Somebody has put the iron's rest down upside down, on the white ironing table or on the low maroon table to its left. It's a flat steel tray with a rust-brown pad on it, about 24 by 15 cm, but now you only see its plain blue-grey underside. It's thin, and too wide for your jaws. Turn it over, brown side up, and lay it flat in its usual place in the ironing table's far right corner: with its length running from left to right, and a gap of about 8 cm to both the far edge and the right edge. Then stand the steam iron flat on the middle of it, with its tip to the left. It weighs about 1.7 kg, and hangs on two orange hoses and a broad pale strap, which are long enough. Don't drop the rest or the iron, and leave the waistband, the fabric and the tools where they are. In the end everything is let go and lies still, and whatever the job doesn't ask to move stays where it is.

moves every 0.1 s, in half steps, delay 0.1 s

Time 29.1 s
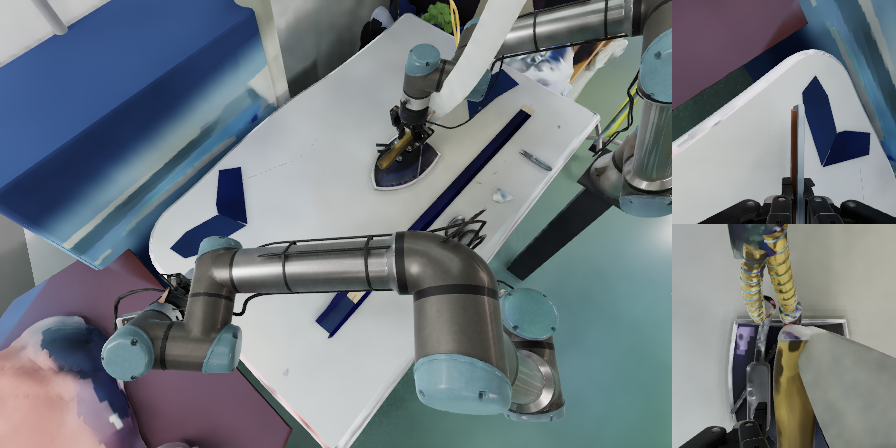C564 R544755436500600500572500431046 L412722317493585552481447583010

R500490500500500500460 L558426564447420479490
R500480500500500500465 L571432577453416477490
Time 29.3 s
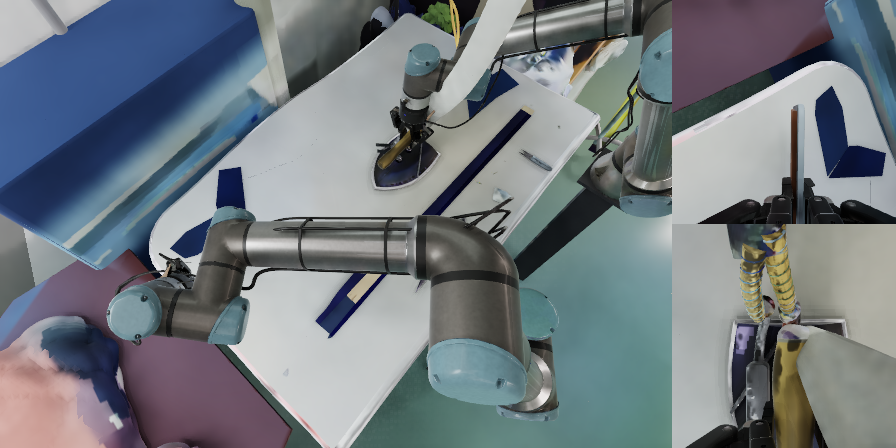C564 R544754436500600500572500431035 L414717320490591539467459585010

R501454502500500500465 L589444593463412476490
R501428502501500502465 L603452607467408475490
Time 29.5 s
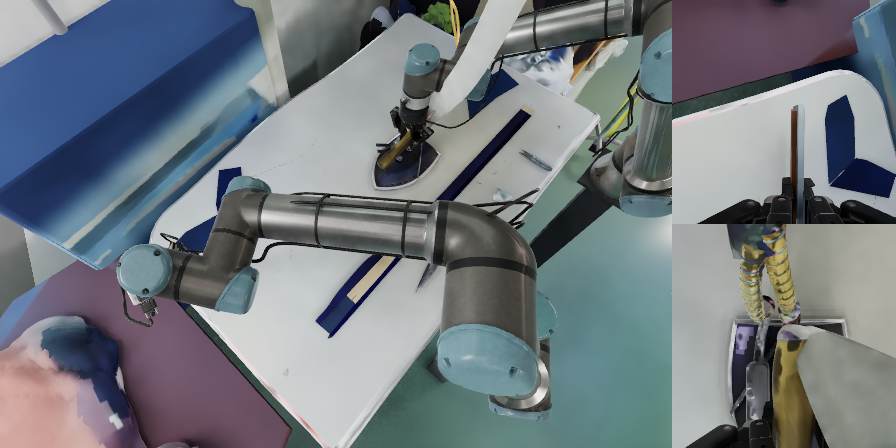C564 R544754436501600500572499431035 L418713325488595528451470582010

R511414517 L613460619473406476490
R525412531 L621466629477406475490
